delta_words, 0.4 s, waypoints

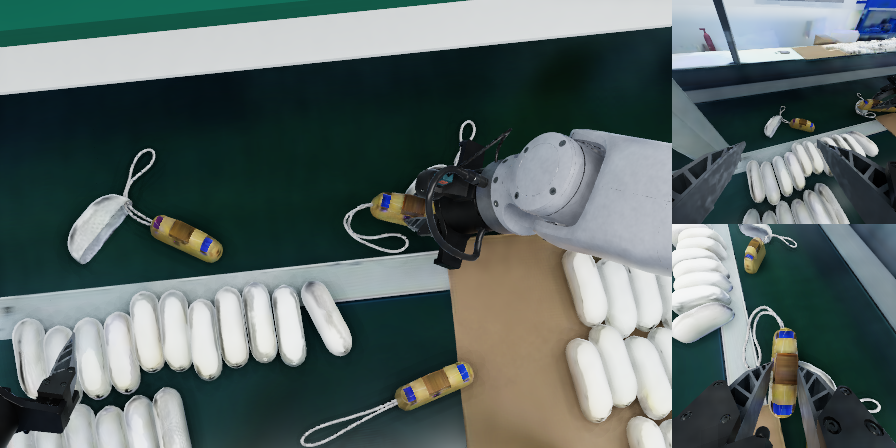R 91 939 341, -52 82 22, 24 -11 96, 23. L -291 794 157, 11 59 80, 99 -1 -13, 83. Camera 1001, 0 95 33, 100 0 0

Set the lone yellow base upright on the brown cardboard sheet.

R right 119 down 10 near 59 tipnear 6 cw 25 close 23
